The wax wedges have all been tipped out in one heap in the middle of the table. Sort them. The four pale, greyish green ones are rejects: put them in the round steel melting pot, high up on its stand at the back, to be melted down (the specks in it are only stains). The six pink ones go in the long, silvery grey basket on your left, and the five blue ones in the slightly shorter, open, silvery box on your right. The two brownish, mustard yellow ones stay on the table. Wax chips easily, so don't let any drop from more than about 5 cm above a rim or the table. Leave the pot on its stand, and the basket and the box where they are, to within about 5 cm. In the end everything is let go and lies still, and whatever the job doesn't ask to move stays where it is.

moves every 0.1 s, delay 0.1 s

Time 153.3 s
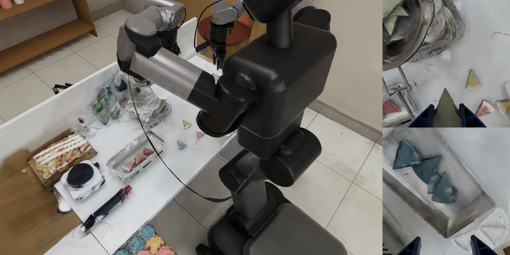C550 R534713529500600500470500595042e589615513 L468671473489598518587501549021e464595399

L486500504501496500500
L487500505501496500500
L486500505501496500500e504494503
L486500505501497500500e505493504
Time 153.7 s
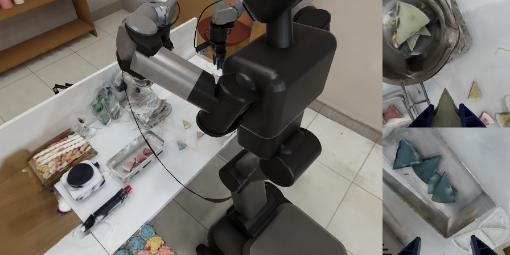C550 R534713529500600500470500595042e589615513 L463670475488598519585500553021e465594399

L485498506501496501500
L487499506501496500500
L488502505
L487505504500498500500
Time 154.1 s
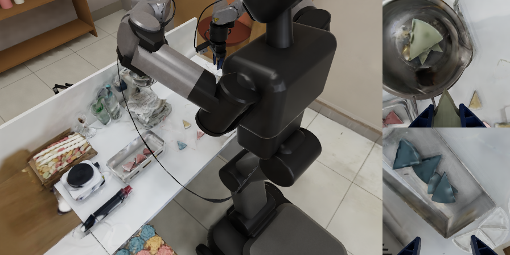C550 R534713529500600500470500595042e589615513 L458669478487597520582499557021e466594400

L488508505500497500500
L488508505
L487508505500498500500
L486508505501497500500
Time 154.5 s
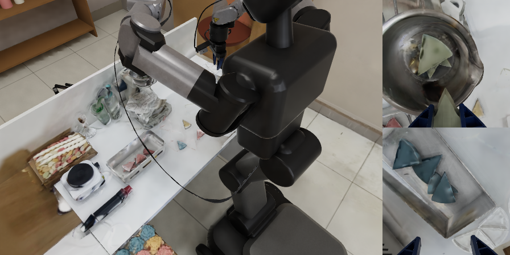C550 R534713529500600500470500595042e589615513 L453671481486597521580499559021e466596402

L487508504
L489507503500498500500e504501506
L491510503e504502507
L491512503
